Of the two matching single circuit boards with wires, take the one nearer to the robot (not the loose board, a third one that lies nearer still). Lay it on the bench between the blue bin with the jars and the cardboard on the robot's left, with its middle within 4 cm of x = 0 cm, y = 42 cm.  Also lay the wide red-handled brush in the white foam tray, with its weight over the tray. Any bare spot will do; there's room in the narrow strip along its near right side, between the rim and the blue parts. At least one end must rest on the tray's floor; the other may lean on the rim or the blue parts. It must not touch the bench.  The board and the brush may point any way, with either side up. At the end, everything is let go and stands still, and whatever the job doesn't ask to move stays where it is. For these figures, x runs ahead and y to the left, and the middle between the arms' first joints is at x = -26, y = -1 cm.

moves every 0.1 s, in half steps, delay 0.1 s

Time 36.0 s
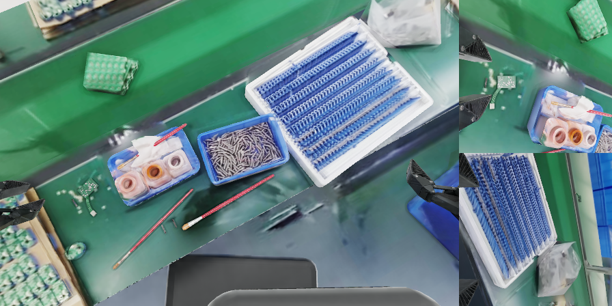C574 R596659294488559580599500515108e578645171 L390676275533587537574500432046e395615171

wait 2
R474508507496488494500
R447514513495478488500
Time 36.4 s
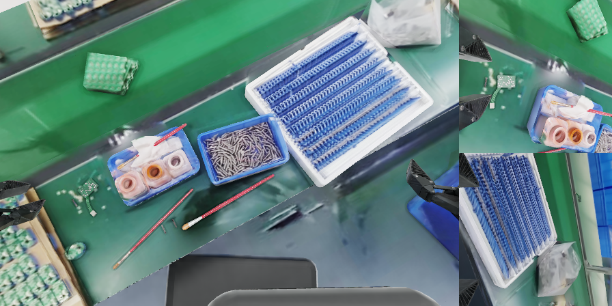C574 R596659294488559580599500515108e578645171 L390676275533587537574500432046e395615171

R433520515493472486493
R429522514493470486493
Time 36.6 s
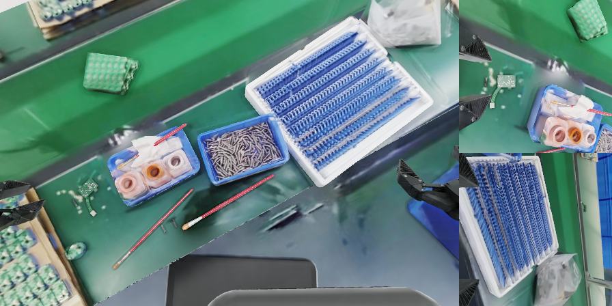C574 R589660295483562577597495525108e584643172 L390676275534587536574500432046e395615171

R451516512495478490494
R449514513495478490493
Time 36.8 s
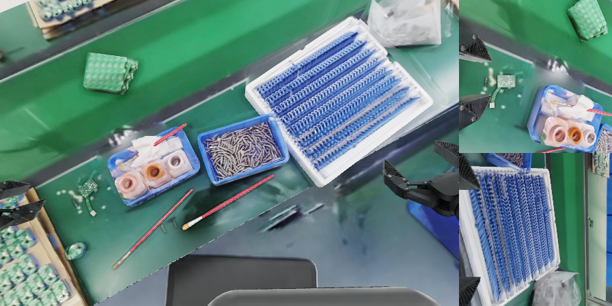C574 R583662297479565573594492534103e589641173 L390676275534587536574500432046e395615171

R439518517493474486495
R449512513495480490500
